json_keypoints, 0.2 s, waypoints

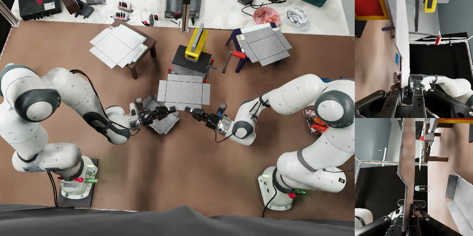R 304 -32 201, 39 92 2, 4 0 -100, 3. L 298 43 206, 37 -93 1, 0 1 100, 19. Camera -145 14 1286, 35 0 -94, 5 -100 2
{"right": {"points": [256.7, -141.9, 198.7, 303.3, -31.6, 212.5, 304.2, -31.5, 189.4]}, "left": {"points": [253.5, 154.3, 205.6, 298.2, 43.1, 225.9, 298.1, 42.7, 187.0]}}

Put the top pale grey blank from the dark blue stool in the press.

{"right": {"points": [256.1, -141.3, 199.1, 302.6, -30.9, 211.6, 303.4, -30.8, 191.5]}, "left": {"points": [256.0, 151.4, 200.7, 300.7, 40.0, 213.2, 300.7, 40.0, 188.0]}}
